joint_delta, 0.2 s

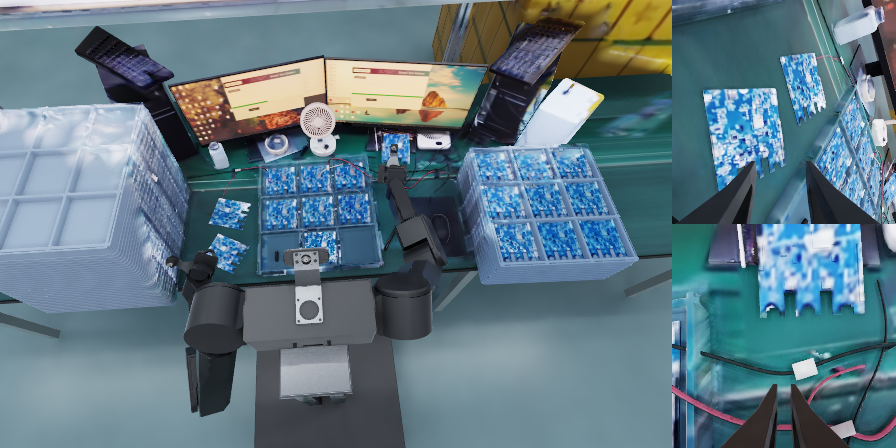R joints -37 22 27 -64 -32 -20 53, 621 -300 57, 63 -8 -78, -13 -99 0, 9. L joints -19 -16 18 134 62 54 -45, 292 344 122, 79 2 -61, 55 -44 71, 35. Camera -198 -47 1250, 46 -2 -89, -7 -100 -1

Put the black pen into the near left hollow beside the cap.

R527514485427519483537506 L500500500500500500500499
